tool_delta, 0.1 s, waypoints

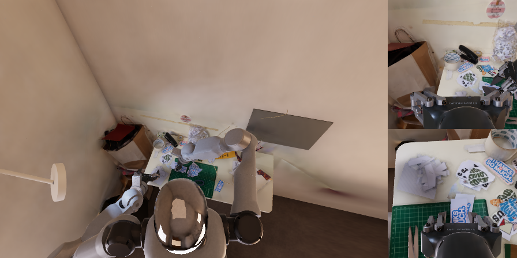R -121 1318 596, -32 94 12, 31 -1 95, 48. L -265 1183 526, 10 58 80, 99 -2 -12, 102. Camera 1333, 0 82 57, 100 0 0

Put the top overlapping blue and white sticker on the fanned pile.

R498500502499501501472
